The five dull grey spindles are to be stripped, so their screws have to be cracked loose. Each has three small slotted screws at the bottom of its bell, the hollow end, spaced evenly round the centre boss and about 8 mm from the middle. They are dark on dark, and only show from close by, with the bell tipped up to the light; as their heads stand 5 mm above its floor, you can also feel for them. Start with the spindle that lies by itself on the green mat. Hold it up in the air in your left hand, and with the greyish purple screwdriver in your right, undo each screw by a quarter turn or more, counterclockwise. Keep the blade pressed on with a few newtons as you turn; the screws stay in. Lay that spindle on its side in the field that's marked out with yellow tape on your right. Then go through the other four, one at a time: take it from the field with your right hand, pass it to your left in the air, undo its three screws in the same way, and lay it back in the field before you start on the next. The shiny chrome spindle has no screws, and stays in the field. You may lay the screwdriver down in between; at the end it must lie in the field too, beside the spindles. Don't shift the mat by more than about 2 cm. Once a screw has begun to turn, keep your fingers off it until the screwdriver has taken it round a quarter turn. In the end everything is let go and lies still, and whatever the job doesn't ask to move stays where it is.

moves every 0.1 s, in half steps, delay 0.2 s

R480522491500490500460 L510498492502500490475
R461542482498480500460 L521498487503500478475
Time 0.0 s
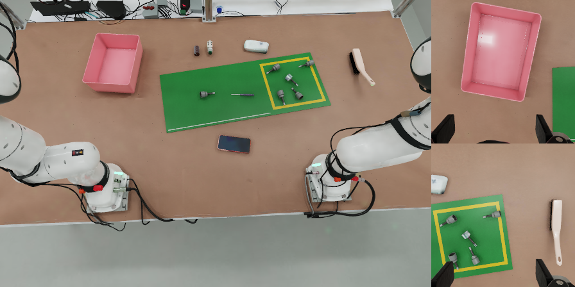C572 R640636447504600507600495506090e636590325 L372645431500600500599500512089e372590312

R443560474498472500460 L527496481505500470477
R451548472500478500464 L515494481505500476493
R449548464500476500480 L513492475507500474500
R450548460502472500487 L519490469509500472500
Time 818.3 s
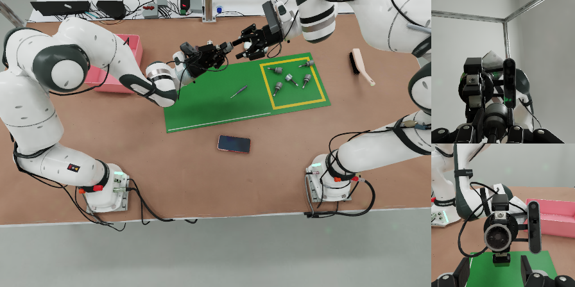C572 R520669399409537483482501598060e627588316 L516663400582446517447416489030e397609339

R498512502500498506500
R498506500
R498502498
R498502498
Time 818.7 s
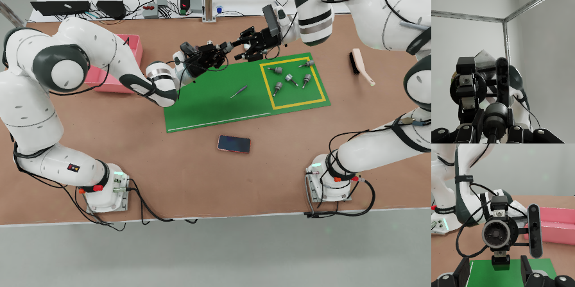C572 R519671400407531482481501598060e626589319 L516663400582446517447416489030e397609339

R498504498
R498504500
R498504500
R500504502
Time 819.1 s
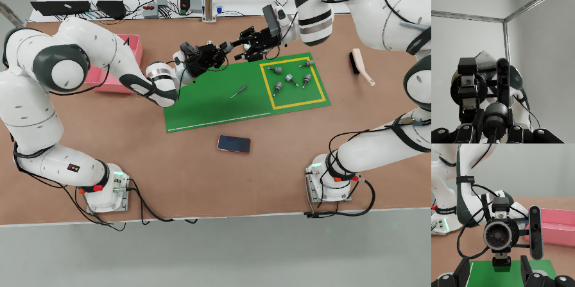C572 R519670399407531481481500598060e626589319 L516663400582446517447416489030e397609340

hold
hold
hold
hold
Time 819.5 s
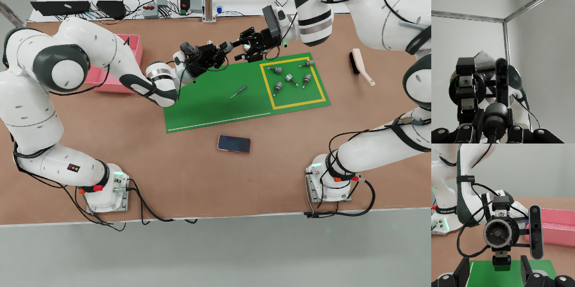C572 R520671400407530481480500598060e626589320 L516663400582446517447416489030e397609340

hold
R526496505500500500474
R556494512500500500474
R583492517500500500476
R574496511500498498493
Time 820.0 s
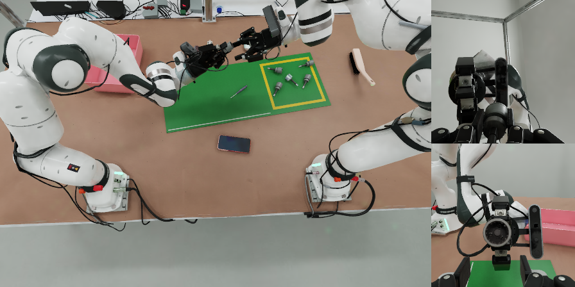C572 R520671400406530481481500598051e627589320 L516663400582446517447416489030e397609340

R574522505502492494500
R568546501502488492500
R568564503502484490500
R556584510502482490500
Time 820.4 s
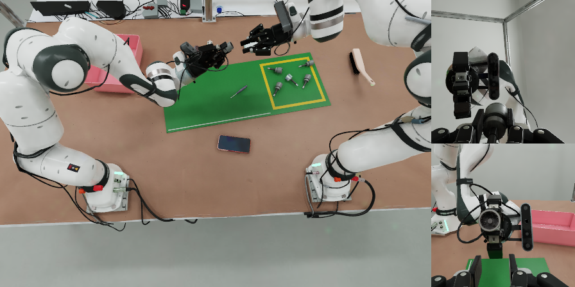C572 R531671404406528481480500598035e629589322 L516663400582446517447416489030e397609340

R543596516502480492500
R531602521502478492500
R517578519500482492500
R517576521500482492500
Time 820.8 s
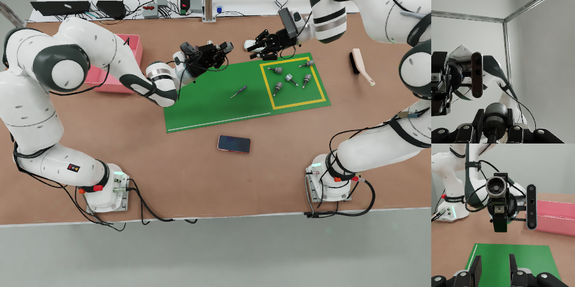C572 R539683406408531475474499596035e629592329 L516663400582446517447416489030e397609340

R519578521500480492500
R525584521502478492500
R523566519502482494500
R523572521502482494500
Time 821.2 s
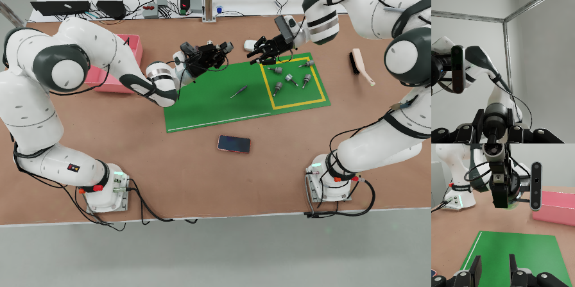C572 R540693408410533470468499595035e627596338 L516663400582446517447416489030e397609340

R525578521502480492500
R527586521502478492500
R521566517500482494500
R523572519500482494500
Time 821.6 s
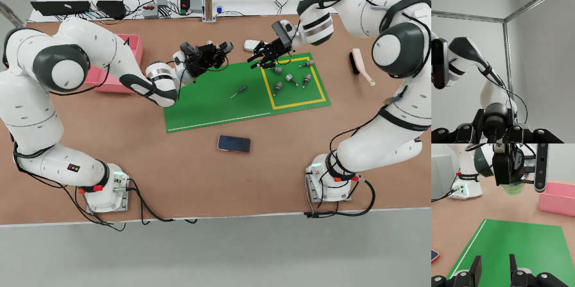C572 R542704411413535464461499592035e626602347 L516663400582446517447416489030e397609340

R525578521500480492500
R529586523502478492500
R523566519502482494500
R523570521500482494500
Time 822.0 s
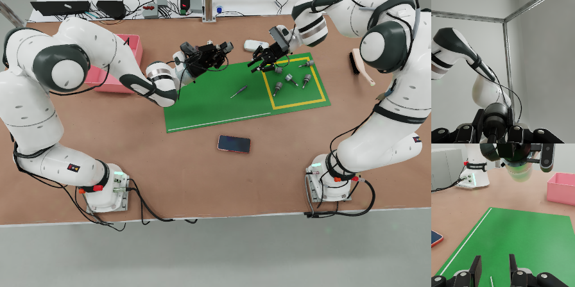C572 R545715413417537459455499589035e625609355 L516663400582446517447416489030e397609340

R527576521500480494500
R529580523502480494500
R525568521502482494500
R523562519500484494500
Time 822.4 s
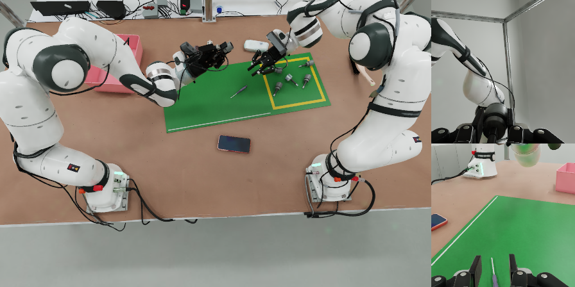C572 R547725416420538453449499586035e624617362 L516663400582446517447416489030e397609340

R521552515500484494500
R521546515502486494500
R519538513502486496500
R520534511502488496500
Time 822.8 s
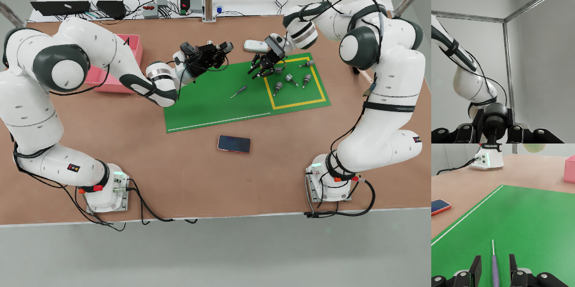C572 R549735418424540449444500583035e624625368 L516663400582446517447416489030e397609340

R520528509500488496500
R520524509500490496500
R518522507500490496500
R518522507500490494500
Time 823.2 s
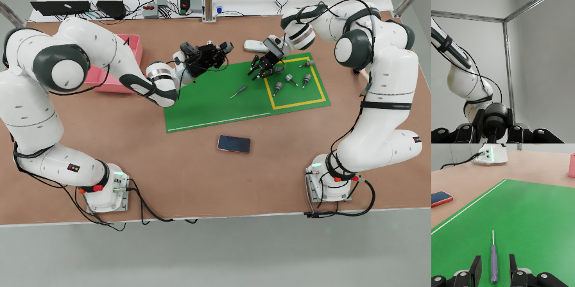C572 R550739419425540447442499581035e623630370 L516663400582446517447416489030e397609340

R518522505500490494500
R518516505500492496500
R516510503500494496500
R516506503500494496500
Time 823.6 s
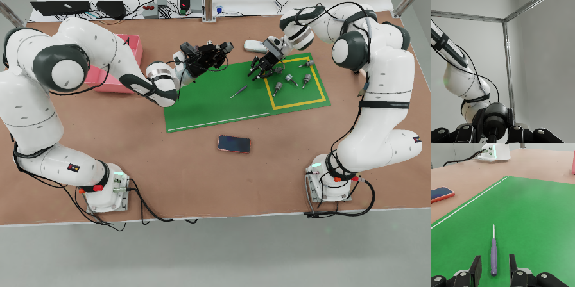C572 R550742420427541445440499580035e623633372 L516663400582446517447416489030e397609340

R516502501500494496500
R514502501500494496500
R514502501500494496500
R512502501
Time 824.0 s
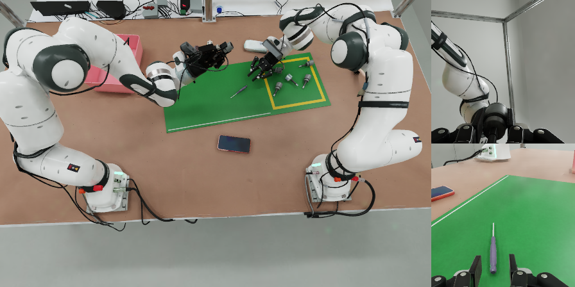C572 R551743420427541445440500580035e623634372 L516663400582446517447416489030e397609340

R506500500
hold
hold
R496500500
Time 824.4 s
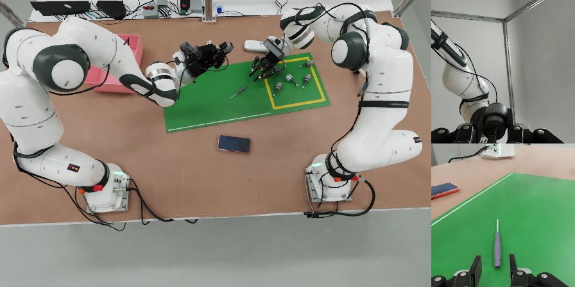C572 R553743420429542444438500578035e624634372 L516663400582446517447416489030e397609340

hold
hold
hold
hold
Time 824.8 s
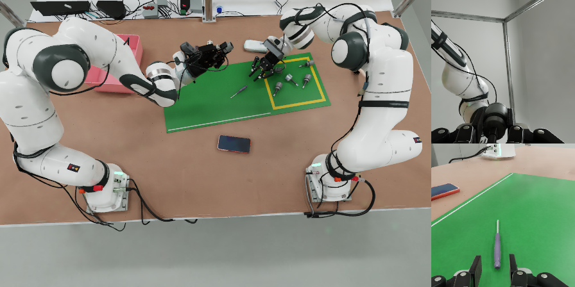C572 R552743420429542443438500578035e624635373 L516663400582446517447416489030e397609340

hold
R481508483
R459518466500498500500
R446526456502496498500
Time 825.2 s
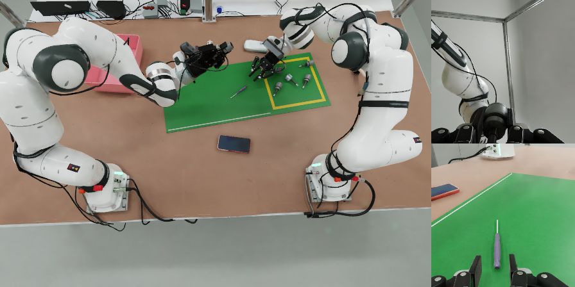C572 R552743420429542443438501578035e624635373 L516663400582446517447416489030e397609340

R444532452
R450530452
R464530460502498496500
R473526469
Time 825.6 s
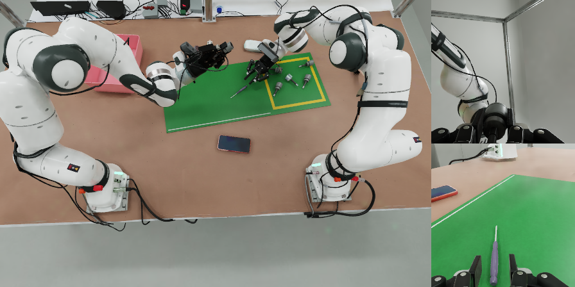C572 R545746416430541441436500577035e622636373 L516663400582446517447416489030e397609340

R483524479
R489524486
R493524488
R492522490
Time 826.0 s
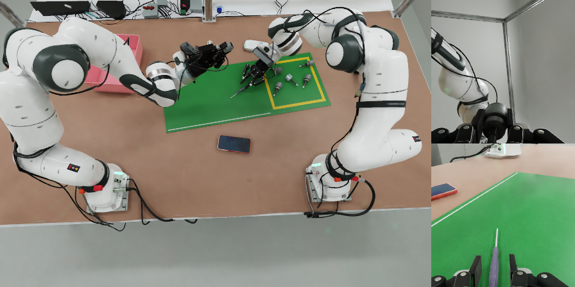C572 R541749412431541440435501576035e619637372 L516663400582446517447416489030e397609340

R492524490
R490524490
R490524492
R492520492
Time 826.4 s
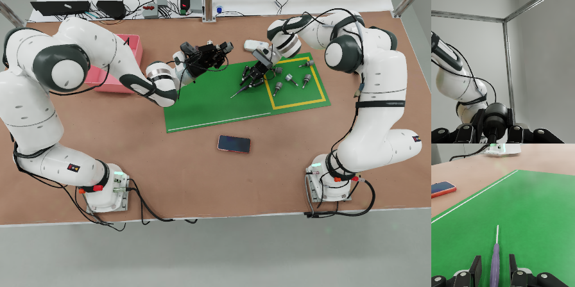C572 R541751411431541440435502576035e619638373 L516663400582446517447416489030e397609340

R492514494e500498500
R492510496e500496498
R494506496
R500506496
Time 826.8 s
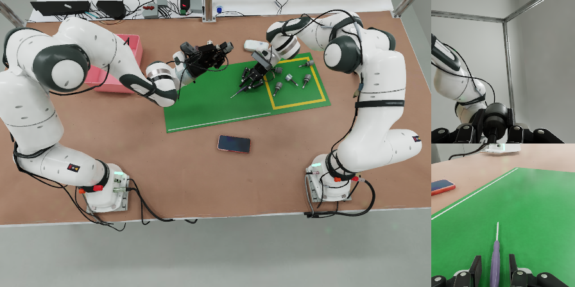C572 R540753410431541440435503576035e619639373 L516663400582446517447416489030e397609340

R502506496
R504506496
R504504494
R504504494
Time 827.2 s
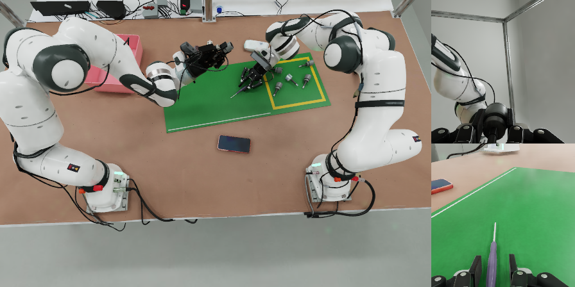C572 R539753411431542441436502576035e619639373 L516663400582446517447416489030e397609340

R502504494
R502504494
R502504494
R502504494
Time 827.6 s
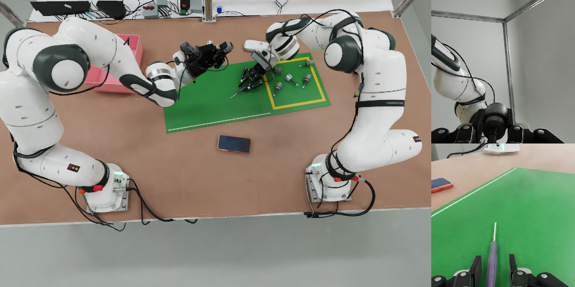C572 R539753411431542441435500576035e619639373 L516663400582446517447416489030e397609340

R502504494500500498466
R502504494500500500466
R502504494500500500467
R504502496500500500484
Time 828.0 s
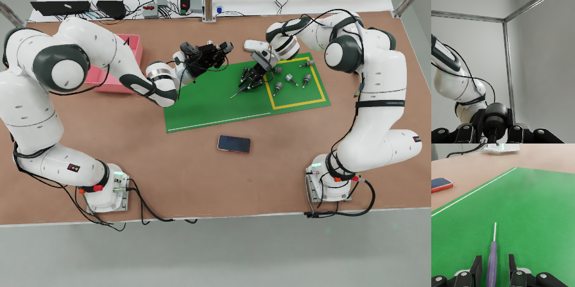C572 R539753410431542441436500577025e619639373 L516663400582446517447416489030e397609340

R504500496500500500490
R504500496500500498490
R504500496500500498490
R504500496
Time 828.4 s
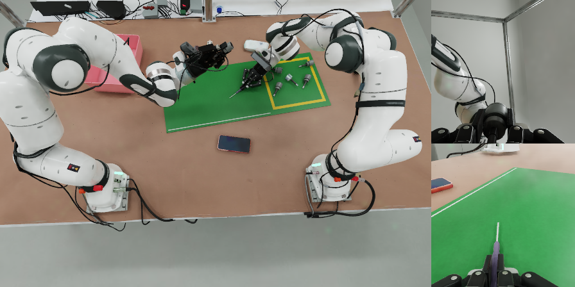C572 R539753410430542442436500577010e619638373 L516663400582446517447416489030e397609340

R504500496
R504500496
R504500496
R502500496
R502500496
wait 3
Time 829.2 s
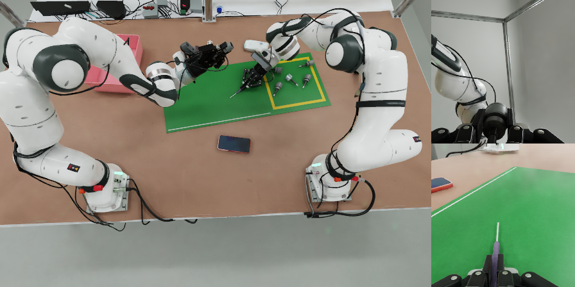C572 R540753410430542442436500577010e620638373 L516663400582446517447416489030e397609340

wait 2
R504472502 L500500500516490503490
R508442504 L500500500532480505490
R510412508 L500500500544472508490
R506412510 L500500500534478505490
R506398510498502498491 L500500500536476507490
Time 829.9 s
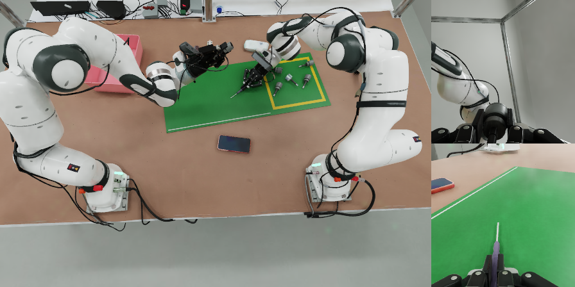C572 R541752410431543442436501577010e620636372 L516663400582446517450416478030e397609340

R506394508496504494490 L502502500542474508490
R508388506496506492490 L502502498548468510490
R506408504496506494490 L504500498538476508490
R506404502495510488490 L504500498538476508490
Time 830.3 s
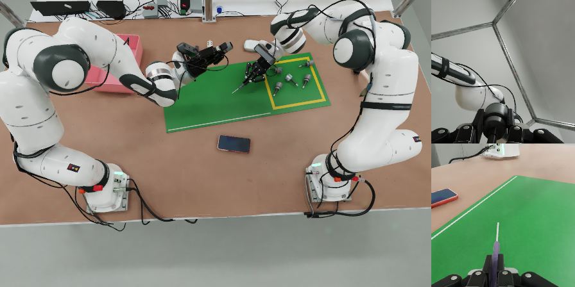C572 R542740411431544442436501577010e621628368 L515663400582446517457421455030e397609340

R508400500493512484490 L504498500542472508490
R508392500493514480491 L504496500548468510490
R506410502497512484491 L504496500536474507490
R506406500497512482490 L504494502536474507490
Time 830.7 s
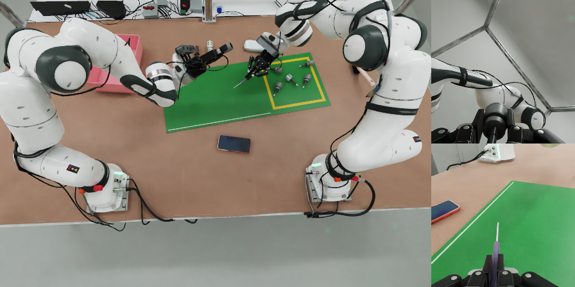C572 R543728411431547445440506580010e622618362 L515663400582446516468432434030e398609339

R506404500497514480490 L504492504540470508490
R506400500495516476490 L502492504546466508490
R502416502497512480490 L502490504536472507490
R500412502499512480490 L504490506536472507490
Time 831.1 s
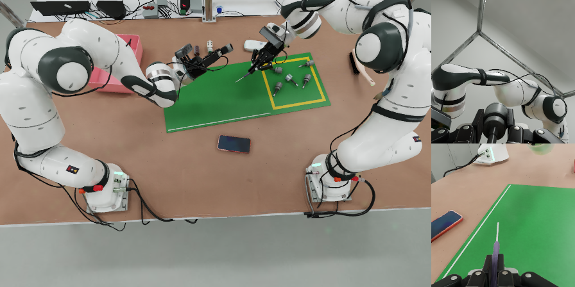C572 R546716411432552448446513583010e623609355 L515664399583446515480447418030e399609339

R500408502497512478490 L502488506540468508490
R502400502497514476490 L502486506546464508490
R500416502497512482490 L502486504536472507490
R502410500497512482490 L502486504522482505490
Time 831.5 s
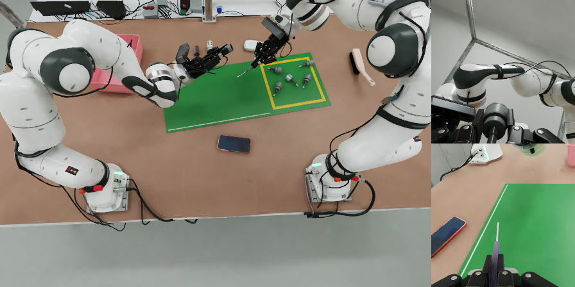C572 R547704410435559452453519586010e624602347 L515664399583446515494465407030e400609339

R504406498497514480490 L502486504510490502490
R506396500495514478490 L500484506504494500490
R502412500497512482490 L500482506
R500406500497512482490 L502484504
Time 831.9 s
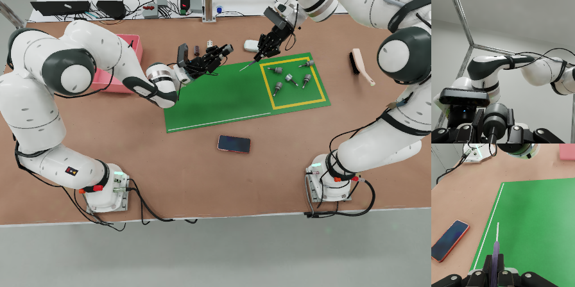C572 R549693410438564455461524589010e625597339 L515665399583446515502476403030e401609338

R502402500497512480490 L504486502
R502394500495514478490 L502488500
R500408504497512482490 L500494500e511492482
R498402508497512482490 Le511494486
